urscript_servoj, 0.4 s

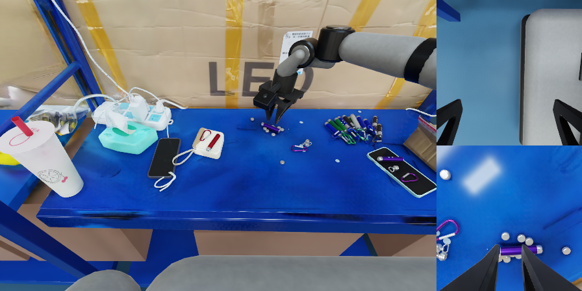R joints -68 29 -60 -71 -10 -21 -84, 555 -88 71, -11 9 -99, 63 77 0, 22. L joints 58 60 -6 -107 40 11 13, 73 287 -375, 28 -1 -96, 0 -100 1, 89. Torso joints 512. Base. Camera 65 59 459, 70 2 -71, 1 -100 -1
servoj([-1.1881, 0.5105, -1.0535, -1.2354, -0.1665, -0.3747, -1.4630]) # right
rq_move(192) # right
servoj([1.0188, 1.0407, -0.1047, -1.8699, 0.6978, 0.1907, 0.2246]) # left
rq_move(2) # left
set_torso([0.512])
set_base([0.000, 0.000, 0.0000])

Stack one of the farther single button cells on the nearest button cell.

servoj([-1.1342, 0.4439, -1.0264, -1.0393, -0.1730, -0.4913, -1.4697]) # right
rq_move(3) # left
set_base([0.000, 0.000, -0.0019])
